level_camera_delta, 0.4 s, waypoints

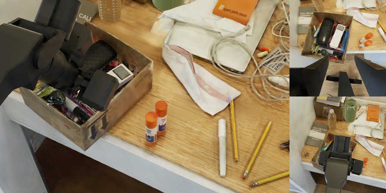R -125 706 512, 18 89 43, 88 5 -47, 53. Camera 932, 0 83 56, 100 0 0

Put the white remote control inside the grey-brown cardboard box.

R500493494500497498499
